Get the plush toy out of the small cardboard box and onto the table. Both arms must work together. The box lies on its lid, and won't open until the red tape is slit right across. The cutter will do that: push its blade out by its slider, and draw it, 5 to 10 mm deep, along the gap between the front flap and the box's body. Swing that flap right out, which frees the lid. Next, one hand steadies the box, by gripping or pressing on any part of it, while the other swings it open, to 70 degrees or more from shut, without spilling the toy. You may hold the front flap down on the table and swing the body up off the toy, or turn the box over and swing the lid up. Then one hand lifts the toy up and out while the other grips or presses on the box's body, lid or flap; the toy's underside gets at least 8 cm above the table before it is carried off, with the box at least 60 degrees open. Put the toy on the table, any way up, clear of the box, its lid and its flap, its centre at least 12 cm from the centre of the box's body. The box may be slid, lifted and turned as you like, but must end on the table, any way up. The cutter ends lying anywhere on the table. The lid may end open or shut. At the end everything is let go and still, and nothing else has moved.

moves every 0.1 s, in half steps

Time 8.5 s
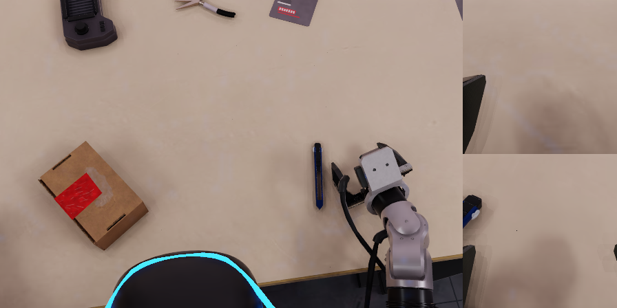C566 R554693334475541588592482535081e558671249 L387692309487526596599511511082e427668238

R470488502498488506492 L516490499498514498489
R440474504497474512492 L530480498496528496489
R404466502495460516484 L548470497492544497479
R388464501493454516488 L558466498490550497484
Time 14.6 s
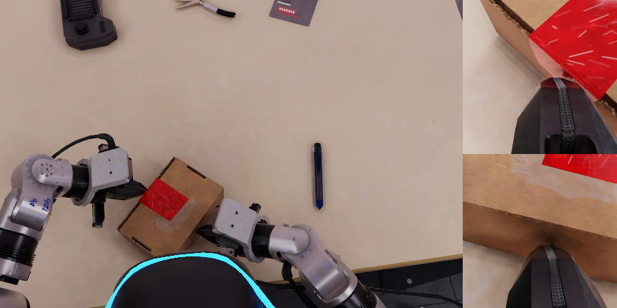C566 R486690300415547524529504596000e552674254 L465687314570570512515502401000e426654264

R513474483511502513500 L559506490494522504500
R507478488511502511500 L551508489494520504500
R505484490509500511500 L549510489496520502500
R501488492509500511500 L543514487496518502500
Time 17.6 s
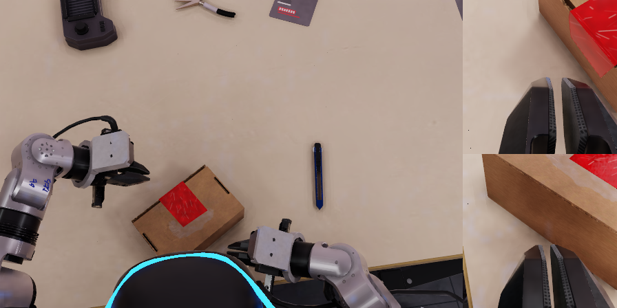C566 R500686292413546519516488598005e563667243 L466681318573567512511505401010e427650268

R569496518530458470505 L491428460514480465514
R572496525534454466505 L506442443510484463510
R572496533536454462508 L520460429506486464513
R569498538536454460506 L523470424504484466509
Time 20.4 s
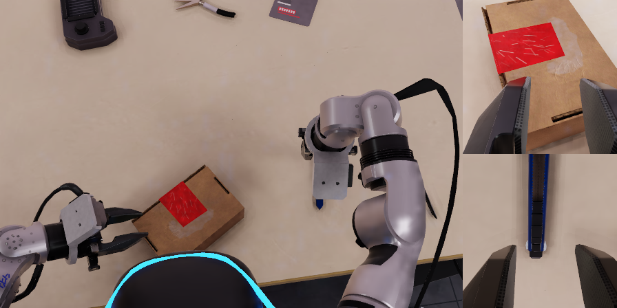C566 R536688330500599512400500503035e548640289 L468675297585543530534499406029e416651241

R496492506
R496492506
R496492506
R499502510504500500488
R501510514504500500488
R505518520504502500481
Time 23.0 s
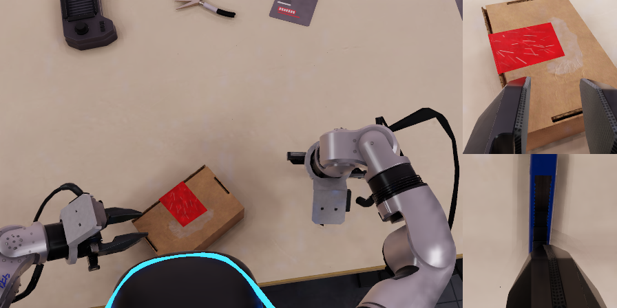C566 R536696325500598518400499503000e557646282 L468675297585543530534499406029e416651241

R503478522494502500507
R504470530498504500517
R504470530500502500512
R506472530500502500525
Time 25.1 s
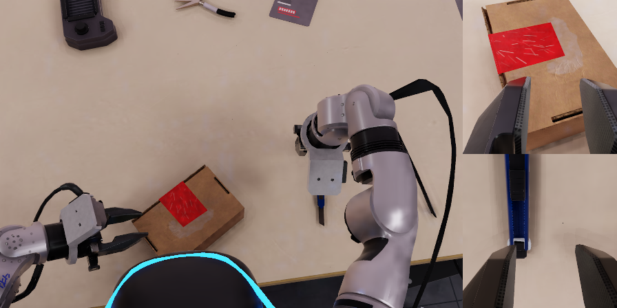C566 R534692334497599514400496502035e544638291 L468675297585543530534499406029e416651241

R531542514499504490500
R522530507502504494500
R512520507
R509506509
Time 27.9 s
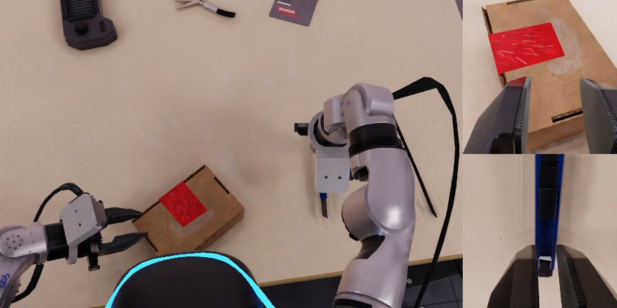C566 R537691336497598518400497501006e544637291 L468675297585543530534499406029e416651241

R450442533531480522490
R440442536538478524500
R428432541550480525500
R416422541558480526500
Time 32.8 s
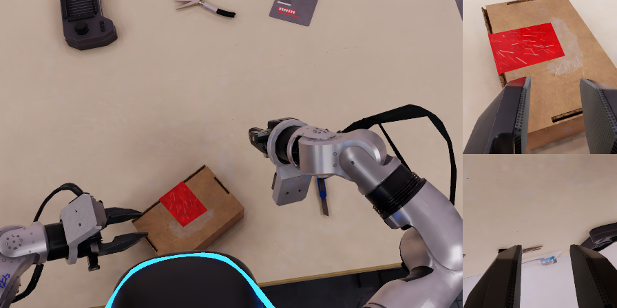C566 R512674335464578552407476472030e559639281 L468675297585543530534499406029e416651241

R600560504450510469507
R594556500452512471500
R590550500458516471500
R586544499464518470500
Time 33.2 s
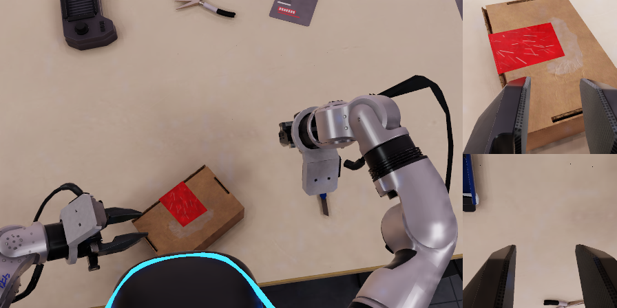C566 R526682336482593532403487481035e553635287 L468675297585543530534499406029e416651241

R580538497470520472500
R574532495474520472500
R552520495483516481500
R534508496491510491500
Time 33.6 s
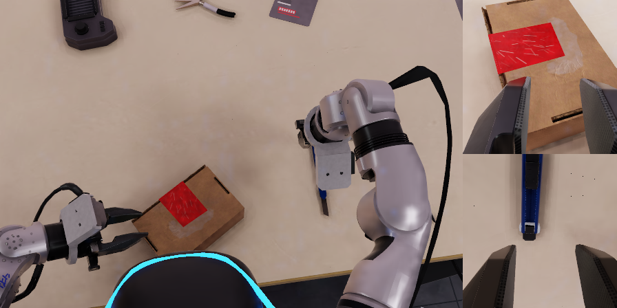C566 R535687336497598521401499490035e546633290 L468675297585543530534499406029e416651241

R518500497496506498500
R508498499
R506498500
R504498500
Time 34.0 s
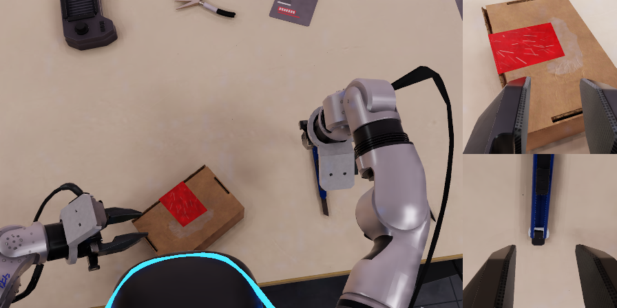C566 R536687336498598520400500491035e546633291 L468675297585543530534499406029e416651241

R504496500
R504496500
R504496500
R504496498
R504496498
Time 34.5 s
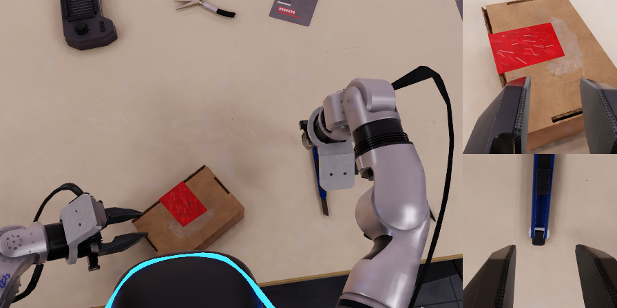C566 R536687336498598520400500491035e546633291 L468675297585543530534499406029e416651241

R502496500
hold
hold
hold
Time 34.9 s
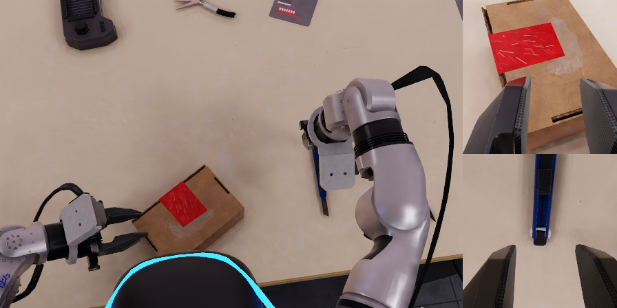C566 R536687336498598520400500491035e546633291 L468675297585543530534499406029e416651241

hold
hold
hold
hold
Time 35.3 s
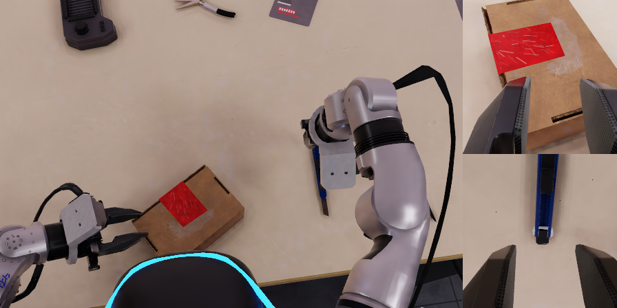C566 R537687336499598520400500492035e546633291 L468675297585543530534499406029e416651241

hold
hold
hold
hold
R498524506
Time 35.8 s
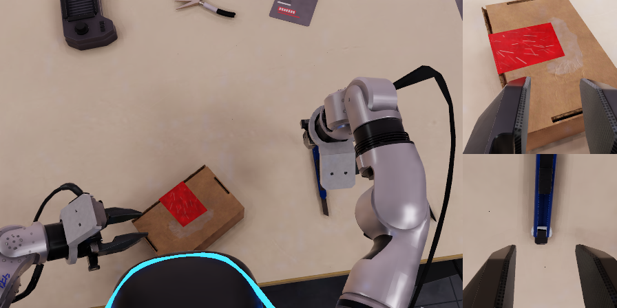C566 R536687336497598519400499492035e545633291 L468675297585543530534499406029e416651241

R499548512
R505556514
R514552507502504494500
R514536503502504496500
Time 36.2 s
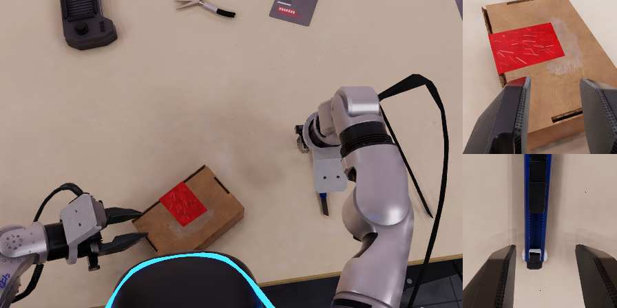C566 R535695337496598519400498492035e542636292 L468675297585543530534499406029e416651241

R508528501
R508516501
R506512500
R508506499500500496464
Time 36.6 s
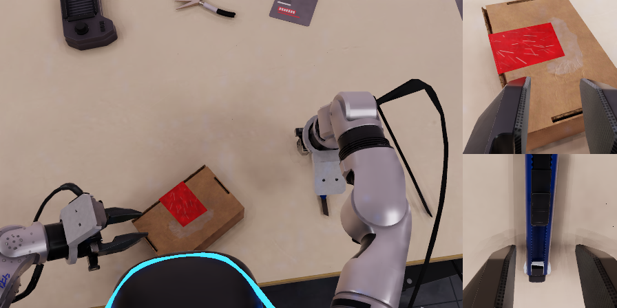C566 R535697338496598520400498493028e542638292 L468675297585543530534499406029e416651241

R508506499500500496464
R508506499500500496478
R506506500500500496487
R506504500500500496487
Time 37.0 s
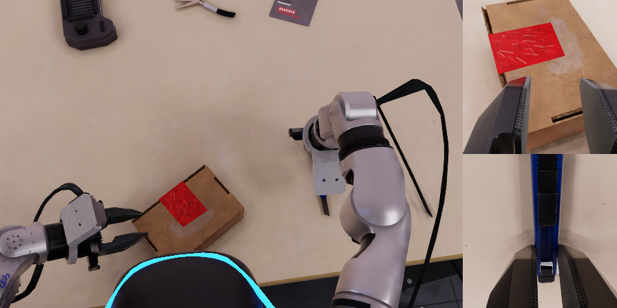C566 R535698338496598520400498493013e543638292 L468675297585543530534499406029e416651241

R506504500500500496487
R503498486500506496490
R498492472500514496490
R485490451500522502490
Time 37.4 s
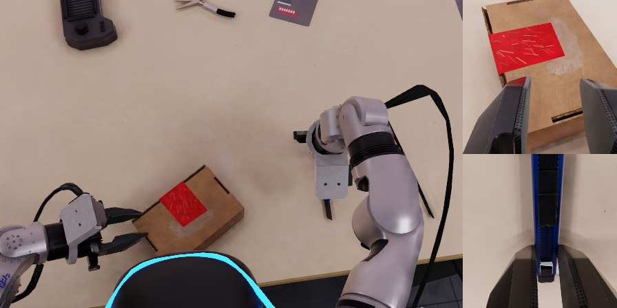C566 R538698336501598520400502499013e546639290 L468675297585543530534499406029e416651241

R468488442500526504490
R460490436500528506490
R458492439500528506490
R469498454502524506490
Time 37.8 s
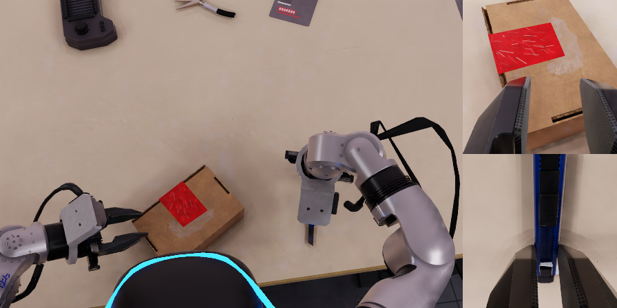C566 R534698324505598519401502516013e557646282 L468675297585543530534499406029e416651241

R478506467502518506490e521504479
R487506483502510504490e511498489
R495506490
R496504492498500502515
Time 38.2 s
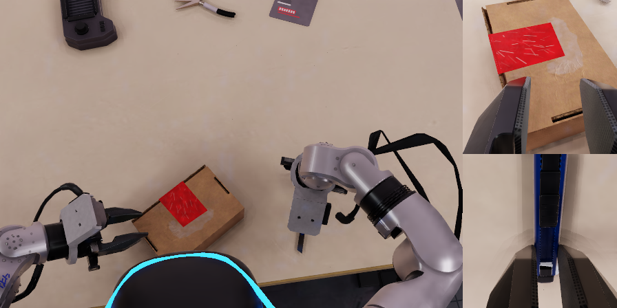C566 R532698322506598520403501522014e559646280 L468675297585543530534499406029e416651241

R496504494498500502515
R498504494498500502512
R498502498
R498502498
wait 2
R500498498488500505500
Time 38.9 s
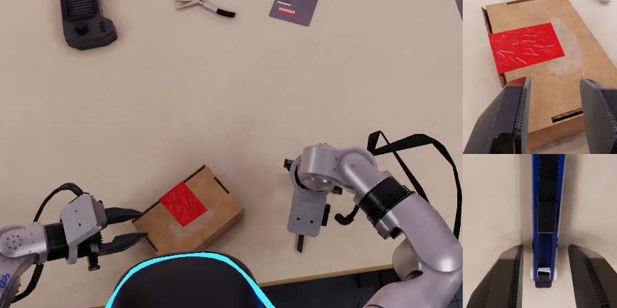C566 R532698321505598519402501522026e559646280 L468675297585543530534499406029e416651241

R500492498476500508500
R500494498464502508500
R504502494458502509500
R506508494462502506500
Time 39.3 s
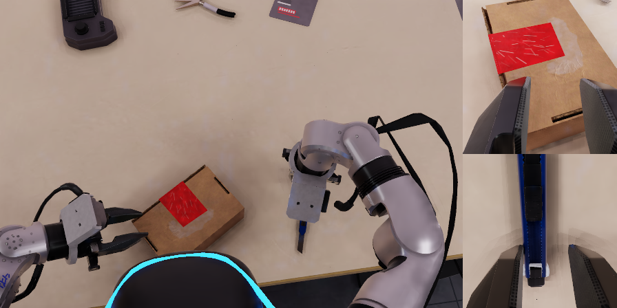C566 R530697322499600501402499522026e553644285 L468675297585543530534499406029e416651241

R510510493468502506500
R512508493480500501500
R512506495490500501500
R510502497
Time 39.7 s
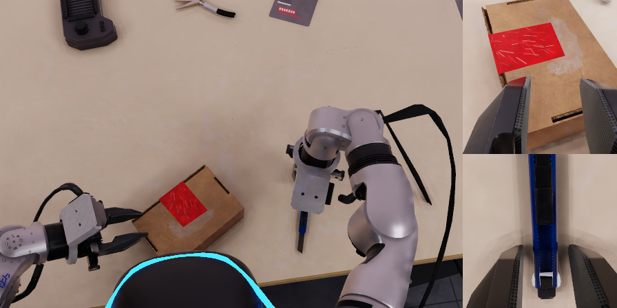C566 R531698321497599489403499523026e546644289 L468675297585543530534499406029e416651241

R504500500
hold
hold
R502498500500500496473
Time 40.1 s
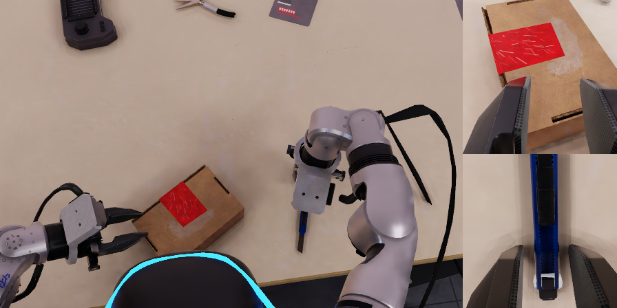C566 R532698321497599489403499523020e546644289 L468675297585543530534499406029e416651241

R502498500500500498473
R500498502500500498486
R500500502500500500487
R502500502500500498487
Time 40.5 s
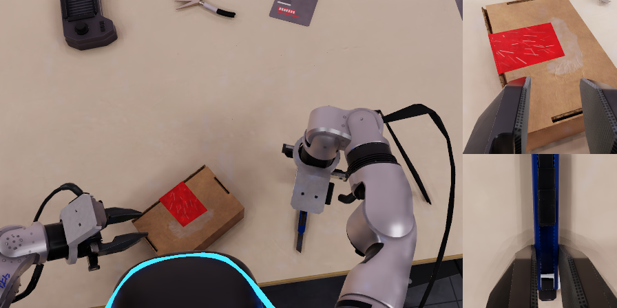C566 R531698321497599489403500523013e546644289 L468675297585543530534499406029e416651241

R502500500500500498487
hold
hold
hold
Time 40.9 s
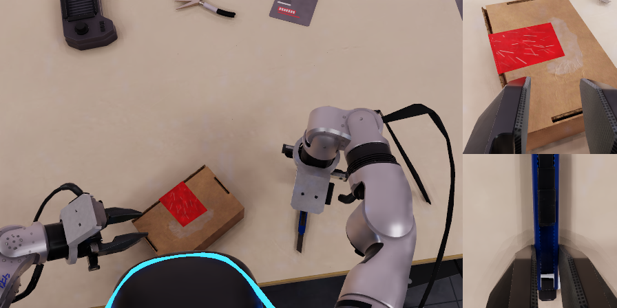C566 R531698321497599489403500523013e546644289 L468675297585543530534499406029e416651241

hold
R502488500
R502476500
R500470500
R496466502
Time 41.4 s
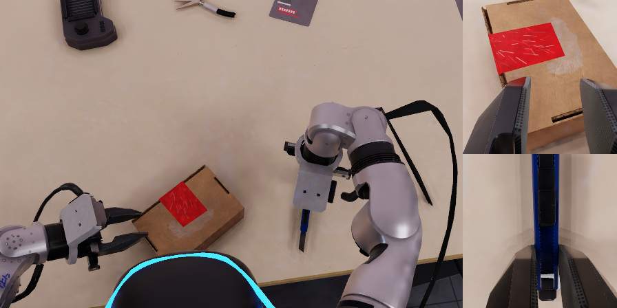C566 R532695321498599489403501523013e547643289 L468675297585543530534499406029e416651241

R496478502
R498488502e504484502
Re502486502
hold
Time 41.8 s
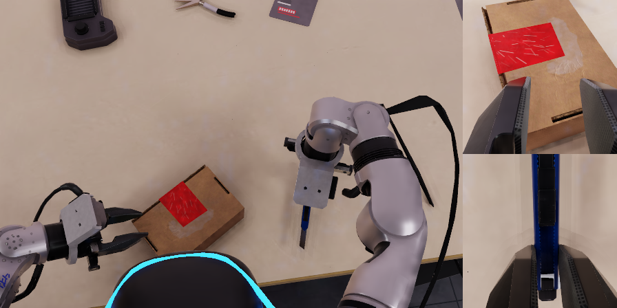C566 R532692322498599489403501523013e547640289 L468675297585543530534499406029e416651241

hold
hold
hold
hold
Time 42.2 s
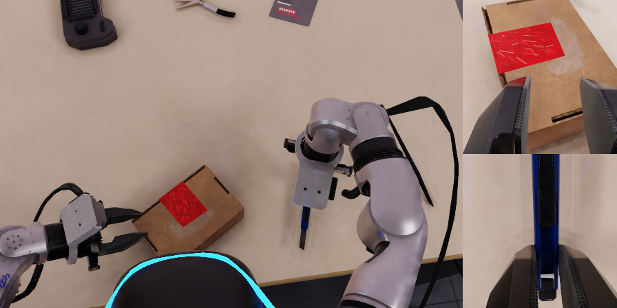C566 R532693321498599489403501523013e548640289 L468675297585543530534499406029e416651241

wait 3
R494480500504498506490
R488460501507496512490
R472452500513492521490
R454456501520488529490
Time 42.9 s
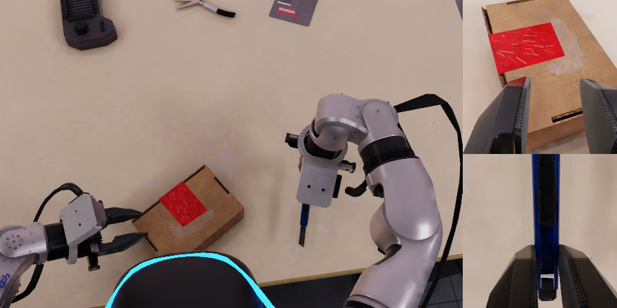C566 R530687322491599494402492521013e552637287 L468675297585543530534499406029e416651241

R440452500526486536490e541476475
R430446500530486538490e538476474
R422436497536486538490
R411432494538488538490
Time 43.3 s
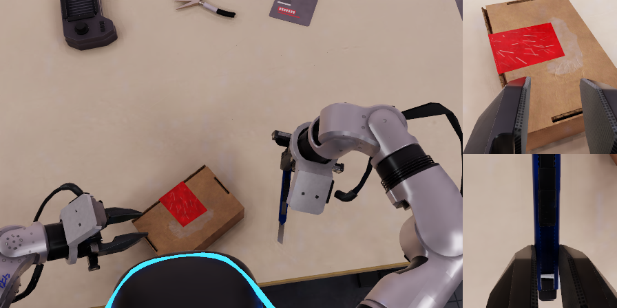C566 R519677321469595510406468510013e558634283 L468675297585543530534499406029e416651241

R404420496545490539490
R400414498549494541490
R402418498553496541490
R408420500555500539490
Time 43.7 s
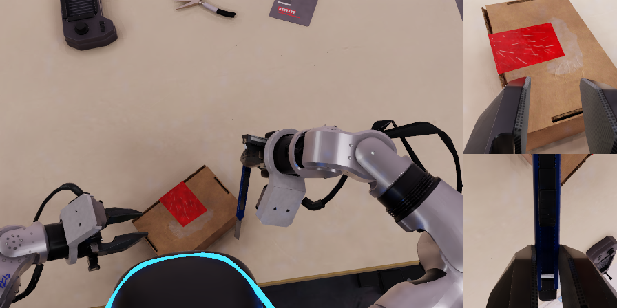C566 R505666320451582529414449498013e562633279 L468675297585543530534499406029e416651241

R414430501556500536490
R422438503560502536490
R434452502560502530490
R442456502560502526490
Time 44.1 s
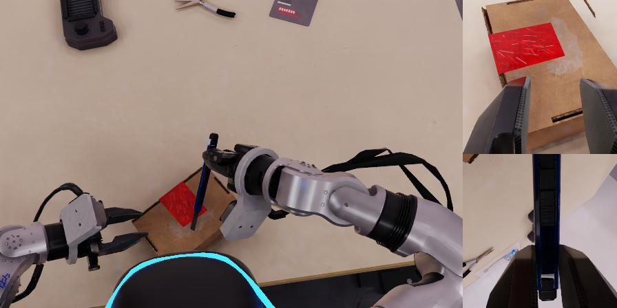C566 R490657319436556553426436477013e562638278 L468675297585543530534499406029e416651241

R454462503558504522490
R460472501555504519490
R470480500547504515490
R476482498541504511490
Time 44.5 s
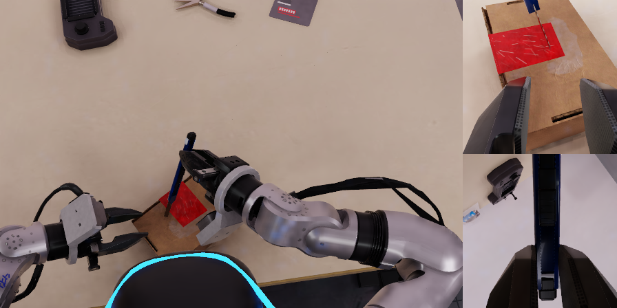C566 R483654318432533566432438461013e559646280 L468675297585543530534499406029e416651241

R482486497537504510490
R482488495535504508490e480550493
R484488495535504508490e479550491
R484488495535506508490
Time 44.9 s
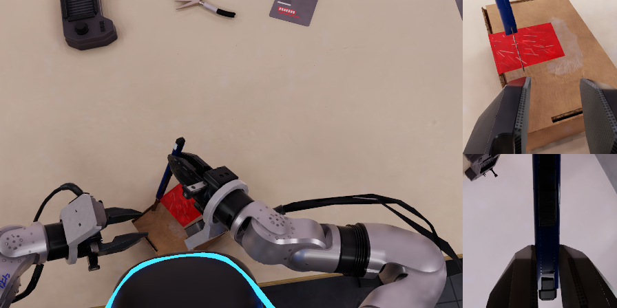C566 R479653317432518571434443451013e556654279 L468675297585543530534499406029e416651241

R492486501526506504490
R498492500514504503490
R504494502506502502490
R502494500
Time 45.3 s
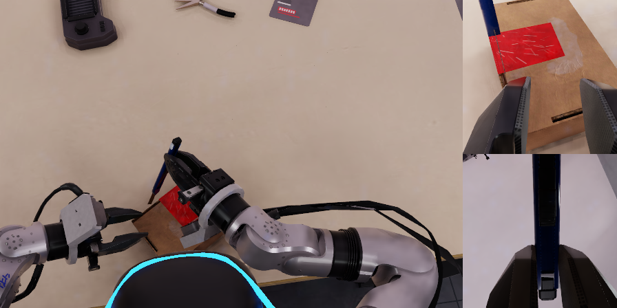C566 R478653317433512573434446448013e555656279 L468675297585543530534499406029e416651241

R502496500
R502496500
R502496500
R502496500
R502496500
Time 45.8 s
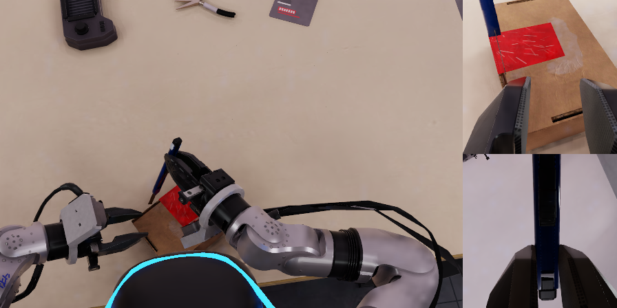C566 R478653317433512573434446448013e555656278 L468675297585543530534499406029e416651241

R500494500
R500494500
R500494500
R500496500
hold
R498506500 L502516498
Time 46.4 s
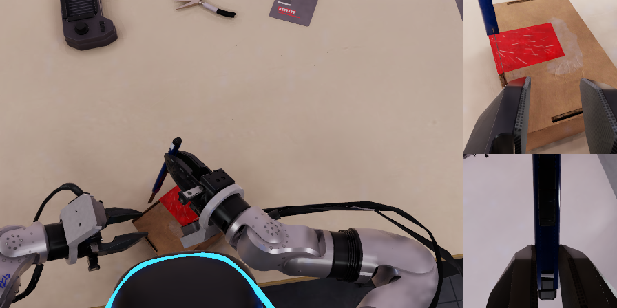C566 R478652317433511573434446447013e555656278 L468675297585543530534499406029e417651240

R496516500 L502532496
R496516500 L502532496
R496518498 L500530498
R498516498 L500528498
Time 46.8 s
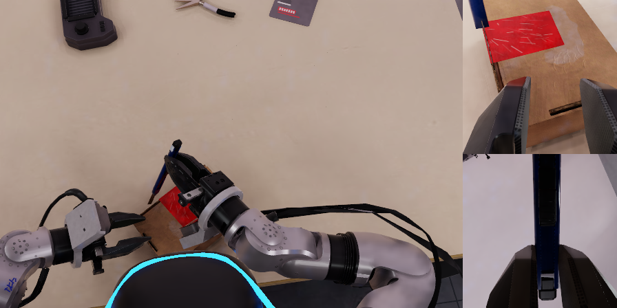C566 R478655317433510573434446447013e554658278 L469679297585543530534499406029e417654240

R498512498 L500522498
R498506498 L498520496
L500520496
L500518498
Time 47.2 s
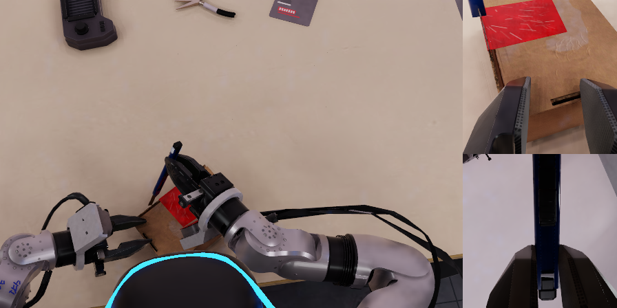C566 R478656317433510573434446447013e554659277 L468683297585543531535499406029e418655240

L498518496
L496518494
L496520492
Re502490506 L497520492
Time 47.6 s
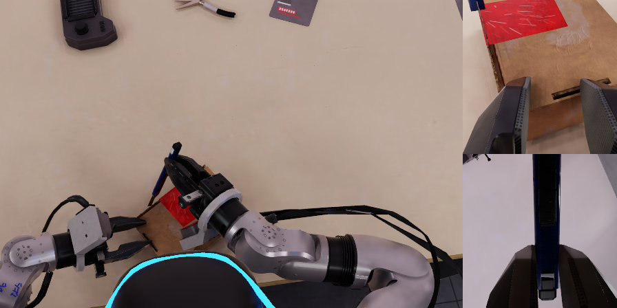C566 R477656317433510573434446447013e554659277 L468684297586541531534501406029e419656239

Re502490506 L498520494
L498520494494500504500
L497520492492500504500
L497520492492500504500
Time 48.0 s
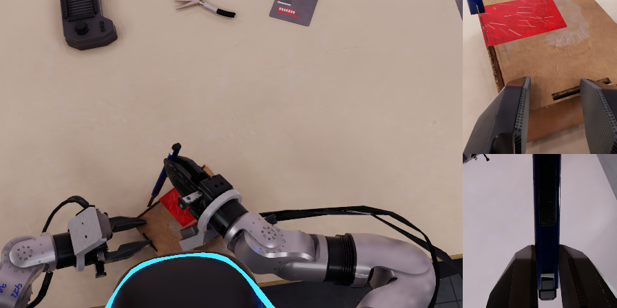C566 R477656317432510573435446447013e554658278 L468684297586540531533502406029e419657239

L497518492492500504500
L497518492492500504500
L497518492492498504500
L497518492492500503500
L497518492492500503500
L497518492492500503500
L496518492492498504500
L496518494492498504500
L496518492492498504500
L497518492492500504500
R502502500500496500490 L497518492492500504500
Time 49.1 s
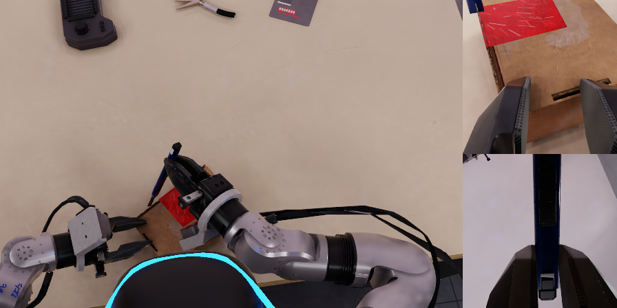C566 R477656317433510573434446447013e554658278 L468684297586540531533502406029e419657239

R502508500 L497518492492500504500
R500512500 L497518492492500504500
R500516500 L497518492494500504500
R500518500 L497518492494500504500
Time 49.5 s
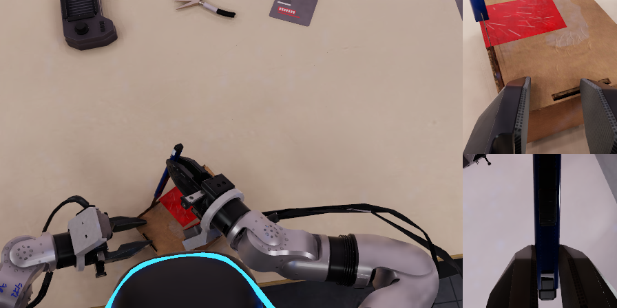C566 R478658317432511572435446447013e555658277 L468684297586540531533502406029e419657239

R508512505 L497518492492498504500
R515506513 L496518492492498504500
R521500517 L496518492492498504500
R523500521 L497518492492500503500
